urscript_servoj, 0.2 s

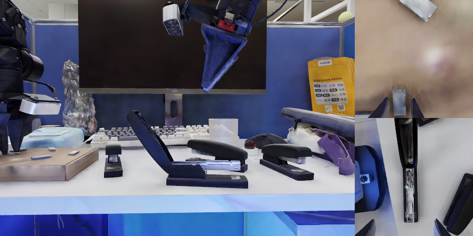R joints 30 107 101 -68 -17 -50, 331 -50 157, 3 36 -93, 99 -13 -1, 55. L joints 4 124 104 -70 3 108, 414 320 43, -3 -8 -100, -97 25 1, 22. Camera -32 -5 117, 100 1 -4, 1 -100 0
servoj([0.5189, 1.8739, 1.7561, -1.1830, -0.2957, -0.8769]) # right
rq_move(95) # right
servoj([0.0650, 2.1567, 1.8087, -1.2159, 0.0524, 1.8871]) # left
rq_move(190) # left

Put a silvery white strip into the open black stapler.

rq_move(92) # right
servoj([0.0669, 2.1549, 1.8035, -1.2094, 0.0647, 1.8849]) # left
rq_move(194) # left
